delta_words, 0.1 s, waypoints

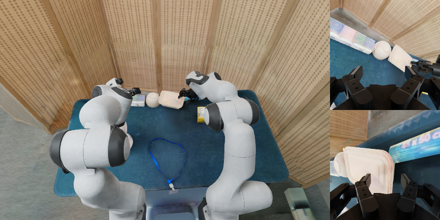R 119 1126 874, -56 82 12, 80 57 -17, 61. L -198 937 757, 35 75 56, 83 -53 18, 85. Camera 1198, -1 82 57, 100 1 0

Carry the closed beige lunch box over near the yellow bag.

R left 4 down 4 away 2 tipaway 0 L near 1 tipaway 0
